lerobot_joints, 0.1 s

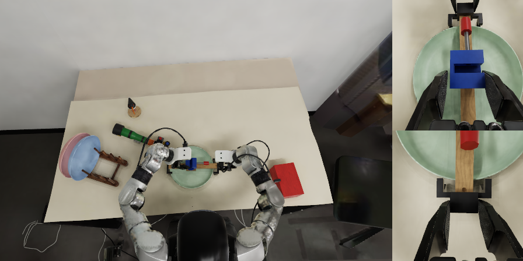R joints -56 -44 44 23 6 21 74, 323 -110 41, 1 48 -88, 100 -2 -1, 32. L joints -66 40 -50 26 -21 18 -69, 329 33 75, -1 -66 -75, -100 3 -1, 41. Camera 29 24 1023, 43 -3 -90, -3 -100 1
{"right_j1.pos": -56.5, "right_j2.pos": -44.4, "right_j3.pos": 44.0, "right_j4.pos": 22.9, "right_j5.pos": 6.3, "right_j6.pos": 21.3, "right_j7.pos": 73.6, "right_grip.pos": 38, "left_j1.pos": -66.3, "left_j2.pos": 40.2, "left_j3.pos": -50.5, "left_j4.pos": 26.2, "left_j5.pos": -21.0, "left_j6.pos": 17.6, "left_j7.pos": -69.0, "left_grip.pos": 48}

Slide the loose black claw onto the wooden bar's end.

{"right_j1.pos": -56.7, "right_j2.pos": -43.5, "right_j3.pos": 44.0, "right_j4.pos": 22.6, "right_j5.pos": 6.9, "right_j6.pos": 22.3, "right_j7.pos": 73.1, "right_grip.pos": 0, "left_j1.pos": -66.3, "left_j2.pos": 40.2, "left_j3.pos": -50.5, "left_j4.pos": 26.2, "left_j5.pos": -21.0, "left_j6.pos": 17.7, "left_j7.pos": -69.0, "left_grip.pos": 0}
